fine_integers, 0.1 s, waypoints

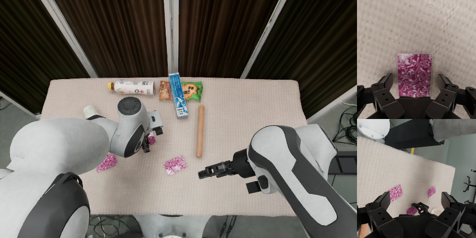R 324 -94 231, -18 68 -71, -18 68 71, 85. L 490 157 14, 0 0 -100, -93 -37 0, 76. Camera 214 4 914, 39 1 -92, 6 -100 1
32353,-9392,23148,3638,-27955,-11552,8497,48958,15695,1365,25983,-17613,-8,7604

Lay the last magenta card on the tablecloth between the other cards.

32309,-9371,23181,3652,-27932,-11605,8500,48937,15723,1461,26045,-17557,31,5701
